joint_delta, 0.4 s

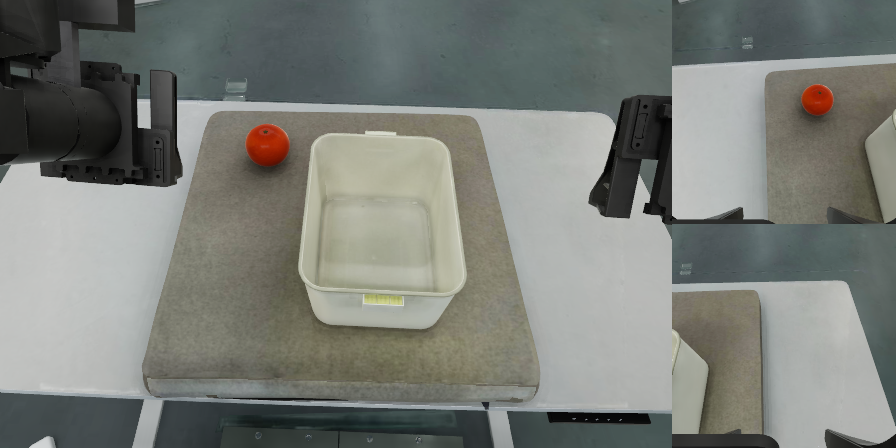R joints -1 85 111 -69 1 -1, 336 -258 270, 73 -3 -68, -1 -100 2, 73. L joints -1 85 111 -70 -1 0, 338 249 265, 72 1 -70, 0 -100 -1, 73. Camera 52 22 611, 56 4 -83, 8 -100 1

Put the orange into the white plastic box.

L466568509562487488500
